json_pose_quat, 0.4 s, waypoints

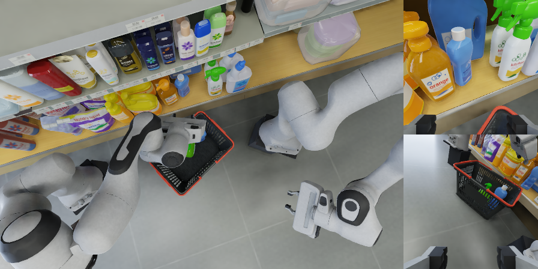R -297 -390 165, 47 57 -67, 88 -36 31, 45. L 151 -52 170, 67 -23 -70, -33 -94 -1, 67. Camera -106 -70 1062, 18 -5 -98, -25 -97 0
{"right": {"position": [-0.297, -0.390, 0.165], "rotation": [0.090, -0.722, -0.560, -0.397], "gripper": 0.045}, "left": {"position": [0.151, -0.052, 0.170], "rotation": [0.059, 0.910, -0.157, 0.380], "gripper": 0.067}}

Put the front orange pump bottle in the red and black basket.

{"right": {"rotation": [0.090, -0.721, -0.561, -0.396]}, "left": {"position": [0.237, 0.017, 0.247], "rotation": [0.075, 0.886, -0.152, 0.431]}}
